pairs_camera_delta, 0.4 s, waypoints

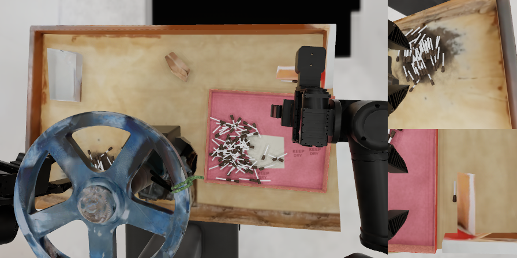R 231 -42 789, 11 -9 99, 99 6 -11, 52. L -299 98 820, 36 3 93, 18 -98 -4, 52. Camera 874, -11 2 -99

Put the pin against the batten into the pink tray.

R: position x=+5 y=-57 z=+22 rotation rx=-0.9 ry=-0.3 rz=-0.1 grip=-1 | L: position x=+0 y=+0 z=+0 grip=+1
